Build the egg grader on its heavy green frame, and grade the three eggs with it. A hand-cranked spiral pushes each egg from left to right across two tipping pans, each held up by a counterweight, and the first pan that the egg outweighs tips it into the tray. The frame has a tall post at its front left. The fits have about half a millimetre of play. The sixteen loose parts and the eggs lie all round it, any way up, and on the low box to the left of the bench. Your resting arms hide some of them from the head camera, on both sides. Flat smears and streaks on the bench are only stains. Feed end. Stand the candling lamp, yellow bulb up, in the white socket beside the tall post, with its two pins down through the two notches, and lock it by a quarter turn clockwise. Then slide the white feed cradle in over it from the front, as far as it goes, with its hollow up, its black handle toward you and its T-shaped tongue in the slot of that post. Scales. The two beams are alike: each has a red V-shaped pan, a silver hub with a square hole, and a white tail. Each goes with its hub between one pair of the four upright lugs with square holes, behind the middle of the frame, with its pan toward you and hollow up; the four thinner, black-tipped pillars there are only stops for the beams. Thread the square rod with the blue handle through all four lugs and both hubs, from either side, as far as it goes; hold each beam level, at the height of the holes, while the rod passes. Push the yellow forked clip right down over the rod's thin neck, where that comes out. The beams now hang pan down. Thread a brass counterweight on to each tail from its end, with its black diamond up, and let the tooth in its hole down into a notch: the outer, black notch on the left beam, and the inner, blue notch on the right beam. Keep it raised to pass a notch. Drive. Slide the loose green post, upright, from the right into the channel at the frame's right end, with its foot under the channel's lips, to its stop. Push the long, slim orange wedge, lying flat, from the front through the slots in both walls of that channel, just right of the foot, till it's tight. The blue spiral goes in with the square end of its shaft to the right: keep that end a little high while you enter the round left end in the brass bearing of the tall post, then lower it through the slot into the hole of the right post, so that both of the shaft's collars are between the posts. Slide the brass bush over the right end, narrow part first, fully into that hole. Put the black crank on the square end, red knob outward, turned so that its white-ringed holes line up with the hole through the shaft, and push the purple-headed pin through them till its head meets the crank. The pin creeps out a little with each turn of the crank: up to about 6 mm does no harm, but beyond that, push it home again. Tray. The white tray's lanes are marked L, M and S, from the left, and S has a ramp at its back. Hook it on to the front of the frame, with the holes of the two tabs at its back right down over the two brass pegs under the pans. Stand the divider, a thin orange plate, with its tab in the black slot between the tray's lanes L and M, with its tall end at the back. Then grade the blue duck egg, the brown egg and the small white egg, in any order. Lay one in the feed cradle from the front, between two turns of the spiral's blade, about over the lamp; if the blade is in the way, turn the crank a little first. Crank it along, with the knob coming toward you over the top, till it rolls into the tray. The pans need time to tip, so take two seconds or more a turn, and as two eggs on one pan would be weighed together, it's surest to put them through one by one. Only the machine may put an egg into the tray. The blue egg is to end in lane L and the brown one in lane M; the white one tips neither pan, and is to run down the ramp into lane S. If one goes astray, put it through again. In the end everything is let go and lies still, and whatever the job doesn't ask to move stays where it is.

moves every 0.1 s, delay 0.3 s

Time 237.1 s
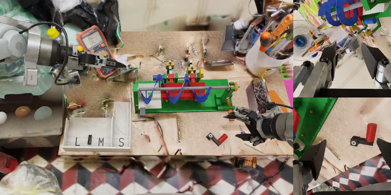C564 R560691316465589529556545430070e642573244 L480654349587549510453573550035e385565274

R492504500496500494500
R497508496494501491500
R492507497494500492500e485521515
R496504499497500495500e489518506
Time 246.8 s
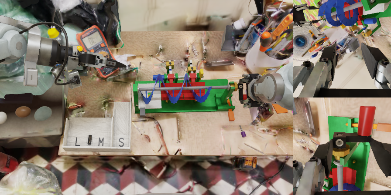C564 R569680342498590543502543410050e623611236 L480654349587549510453573550035e385565274

R498500499
R500501499
Re496505495
Re496505495
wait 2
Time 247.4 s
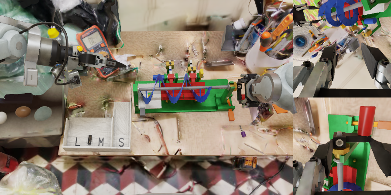C564 R569680342498590543502543410050e621613235 L480654349587549510453573550035e385565274

hold
R500500499500499500514
R500500499500499500510
R500500500500500500508
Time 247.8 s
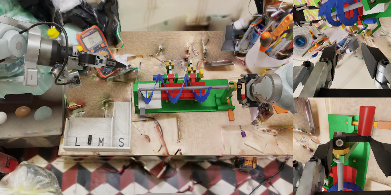C564 R569680342498590543501543410050e620614234 L480654349587549510453573550035e385565274

hold
hold
hold
hold
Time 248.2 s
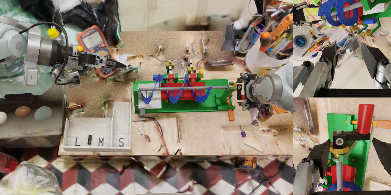C564 R569681342497590543502543410059e621613234 L480654349587549510453573550035e385565274

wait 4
R501488493501500499500
R501476487501499499500
R502482484503493495474
R503495485506488491474e510493480
R502509482506485489480e507495477
R501513482506485489494
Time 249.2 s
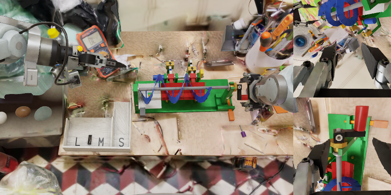C564 R570674339499589546506546411053e623611231 L480654349587549510453573550035e385565274

R504513485506486489500
R503514484505486489500
R503514484505486489500
R503515483505485489500
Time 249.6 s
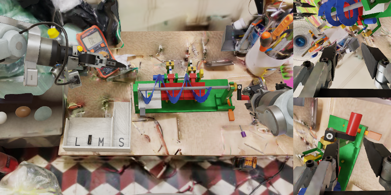C564 R571678334503584555532551420033e627607224 L480654349587549510453573550035e385565274

R503515483505485489500
R504515484505486489500
R504515484505486489500
R505516483505486489500
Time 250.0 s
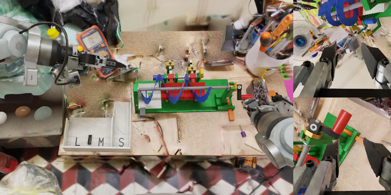C564 R573682329505577563555551434033e632602220 L480654349587549510453573550035e385565274

R505516483505486489500
R505517483505486489500
R505516484505486489500
R506516484505486489500
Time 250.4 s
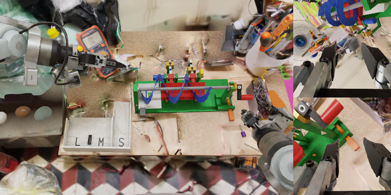C564 R574687324503570571575546452033e635597217 L480654349587549510453573550035e385565274

R506516484505486488500
R507516484505487488500e501496492
R506516484505487489500e501497492
R507516484505487489500
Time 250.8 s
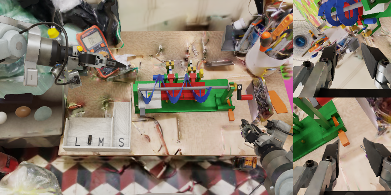C564 R575691320499564577588538470033e636594215 L480654349587549510453573550035e385565274

R507516484505486489500
R508516485505487489500
R507511490503493493500
R505510491502494494500
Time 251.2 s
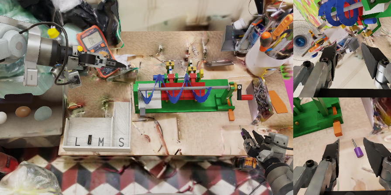C564 R577696314491557582597523495033e637593213 L480654349587549510453573550035e385565274

R502508492503492494500
R503510490503492494500
R503508493502495495500
R503507494501496496500
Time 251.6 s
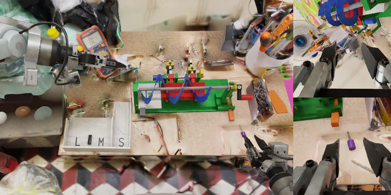C564 R579700311487553584599512507033e637592213 L480654349587549510453573550035e385565274

R502506494502495496500
R503506493502494495500e498502493
R503507493502494495500e498502492
R503505495501497497500
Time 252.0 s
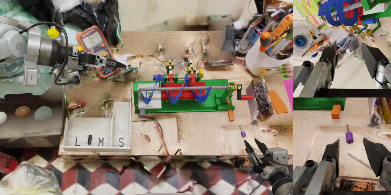C564 R579702309484551585599506515033e637593212 L480654349587549510453573550035e385565274

R502503498
hold
hold
hold
